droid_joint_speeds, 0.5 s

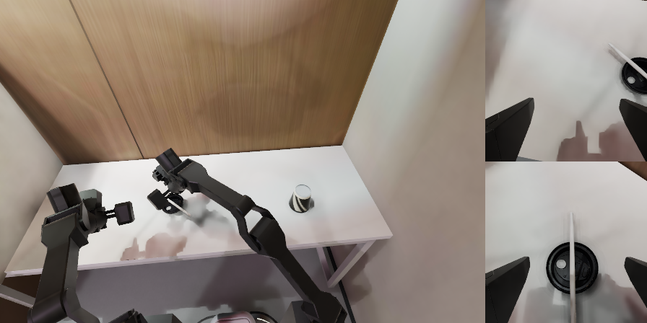R joints 46 140 134 -43 -2 -2, 433 206 135, 43 50 -75, 75 -66 -1, 86. L joints 26 70 54 -34 11 12, 316 370 173, 66 11 -75, 17 -99 1, 75. Camera -100 -25 800, 70 -5 -72, -8 -100 -1

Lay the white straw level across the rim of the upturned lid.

done
